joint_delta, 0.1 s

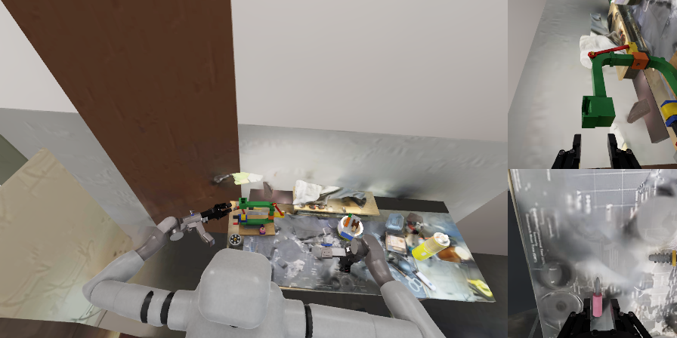R joints 70 95 -90 -104 2 9 68, 292 -465 52, 1 4 -100, 100 -5 0, 24. L joints -22 66 40 -109 24 -25 0, 451 104 251, 52 -85 -10, -14 3 -99, 31. Camera -102 -39 1193, 65 4 -76, 8 -100 2

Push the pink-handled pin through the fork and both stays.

R496496497482485528495499
